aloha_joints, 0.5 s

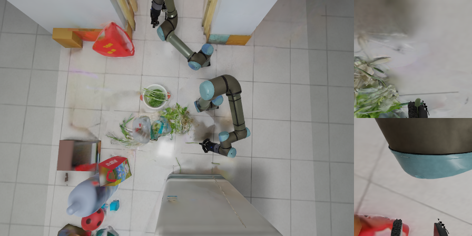R joints 38 -6 -69 -205 72 119, 460 -477 336, 34 6 -94, -21 98 -1, 32. L joints 10 -85 -119 -87 58 126, 214 615 200, 58 -20 -79, 33 94 0, 3. Camera 402 437 1446, -1 -7 -100, -99 17 0
[0.177, -1.485, -2.079, -1.527, 1.007, 2.207, 0.03, 0.667, -0.107, -1.206, -3.580, 1.260, 2.069, 0.37]

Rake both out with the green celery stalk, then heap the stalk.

[0.217, -1.387, -2.072, -1.692, 1.048, 2.321, 0.00, 0.667, -0.107, -1.206, -3.580, 1.260, 2.069, 0.36]
